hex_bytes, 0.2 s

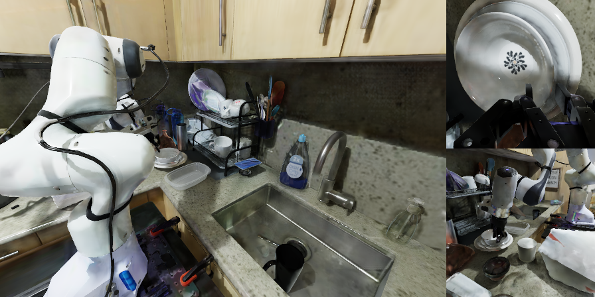R -391 463 960, 36 93 11, -90 38 -22, 30. Camera 702, 1 41 91, 100 -2 0

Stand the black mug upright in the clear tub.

90974B79E7B37D37ABA3A
